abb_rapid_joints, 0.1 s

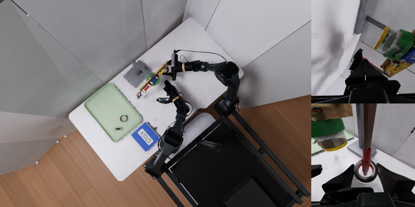R joints 0 115 -51 -62 -44 28, 441 -158 104, 61 65 -45, 73 -68 1, 60. L joints -66 130 -76 -71 -56 -80, 360 -103 134, 93 -23 -28, 35 43 83, 0. Camera 179 144 1284, 10 -9 -99, -65 -76 0
T_ROB_R: MoveAbsJ [0.2,114.6,-51.5,-61.8,-44.3,28.0], vmax, fine, tool0;
T_ROB_R: g_MoveTo 59.9;
T_ROB_L: MoveAbsJ [-66.1,130.0,-76.2,-70.7,-55.6,-80.2], vmax, fine, tool0;
T_ROB_L: g_MoveTo 0.0;

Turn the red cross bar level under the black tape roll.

T_ROB_R: MoveAbsJ [-1.9,109.4,-53.1,-71.5,-44.0,37.7], vmax, fine, tool0;
T_ROB_R: g_MoveTo 19.9;
T_ROB_L: MoveAbsJ [-66.0,130.0,-76.2,-70.3,-55.6,-80.2], vmax, fine, tool0;
